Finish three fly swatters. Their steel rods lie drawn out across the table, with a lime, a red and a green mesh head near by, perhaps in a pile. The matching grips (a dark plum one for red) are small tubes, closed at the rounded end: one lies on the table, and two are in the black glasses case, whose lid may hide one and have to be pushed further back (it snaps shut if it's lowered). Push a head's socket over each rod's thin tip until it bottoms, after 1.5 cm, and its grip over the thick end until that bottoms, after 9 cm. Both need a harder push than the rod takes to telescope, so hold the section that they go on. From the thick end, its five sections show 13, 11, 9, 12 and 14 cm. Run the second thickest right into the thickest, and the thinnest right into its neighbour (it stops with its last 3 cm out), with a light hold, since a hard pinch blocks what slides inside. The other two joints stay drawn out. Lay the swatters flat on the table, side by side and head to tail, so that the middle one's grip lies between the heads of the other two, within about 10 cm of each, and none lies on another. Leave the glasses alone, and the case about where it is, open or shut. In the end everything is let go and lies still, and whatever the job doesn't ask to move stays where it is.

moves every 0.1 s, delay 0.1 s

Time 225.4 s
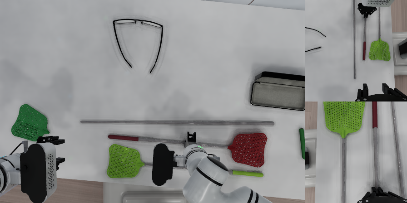C593 R521715208499600500508500600006e566624180 L439670212521598500499500400039e389594172

R501500500500500500510
hold
hold
hold
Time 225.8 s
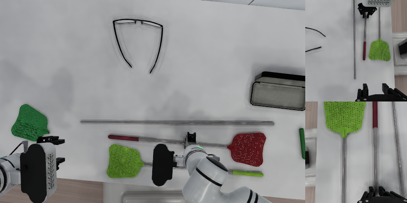C593 R521715208499600500508500600017e566624180 L439670212521598500499500400039e389594172

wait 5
R499496500 L504501501
R499492500 L507502501
R503484501 L517504503499500499500
R506478502 L524506504
R520481505 L533508506499500497500
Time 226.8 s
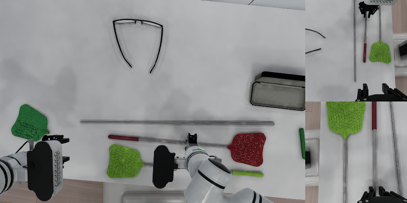C593 R521710208499600500508500600017e568623181 L443671213521598499500499400039e391595174

R532487507501499499500 L537510507498500497500
R548494508 L540510507498500497500
R553497509500499500500 L541510506498501497500
R556499510 L541510506498501497500
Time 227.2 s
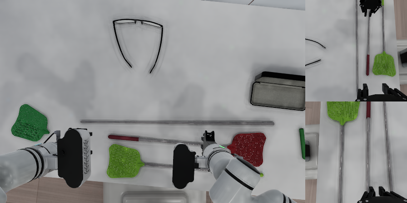C593 R535706211499600501505499600017e578620180 L457674216525597497500497400039e399599181

R555499510 L540510507498500497500
R555499509499500499500 L540510506498500497500
R555499510 L540510506498500498500
R554499510 L541510506498500498500
